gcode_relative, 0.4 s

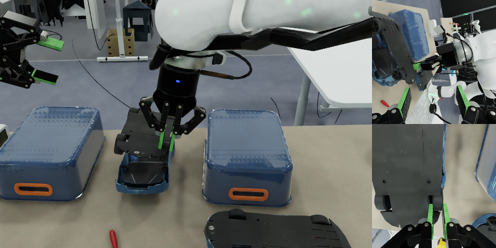R 537 48 152, -9 19 -98, -11 -98 -18, 17. L 576 249 309, 2 -94 -34, -20 -34 92, 76. Camera -85 34 571, 86 -3 -52, -4 -100 0

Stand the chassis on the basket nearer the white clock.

T1 G91 G1 X-12.4 Y-14.4 Z22.1 A16.4 B-1.9 C-0.4 S0.0
T2 G91 G1 X-0.4 Y0.1 Z0.6 A-8.0 B4.5 C-0.4 S76.5
